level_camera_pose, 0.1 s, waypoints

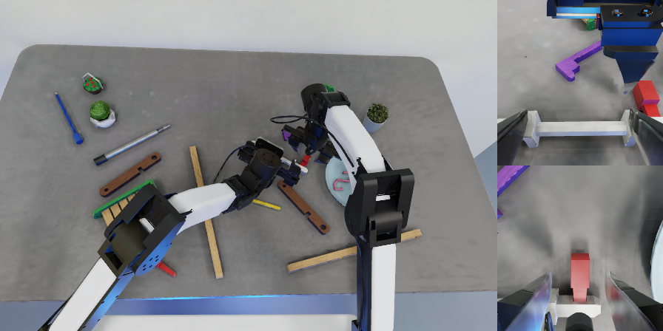R 222 808 479, 4 100 7, 87 0 -50, 43. L 141 808 477, 44 48 76, 87 -1 -50, 85. Camera 842, 7 88 48, 100 -8 0
R556702370504600507587500450043 L535702369544548576587499450085

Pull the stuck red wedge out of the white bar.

R556705370504599509587501451042 L535703369544548576587500450085
